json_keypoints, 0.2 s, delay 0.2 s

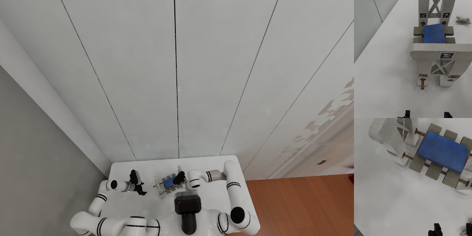R 234 -22 151, 7 10 -99, 71 -70 -2, 47. L 297 288 146, 20 -36 -91, -94 -33 -8, 61. Camera -101 45 1355, 66 -3 -75, -8 -100 -2
{"right": {"points": [225.2, -34.2, 269.7, 210.2, 1.1, 151.3, 257.7, -45.5, 150.1]}, "left": {"points": [273.4, 330.8, 255.1, 258.9, 274.2, 142.6, 335.6, 301.0, 148.8]}}

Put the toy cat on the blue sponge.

{"right": {"points": [208.1, -67.0, 247.3, 200.9, -31.3, 128.3, 232.7, -89.1, 127.3]}, "left": {"points": [273.5, 330.9, 254.9, 259.0, 274.2, 142.5, 335.7, 301.0, 148.7]}}
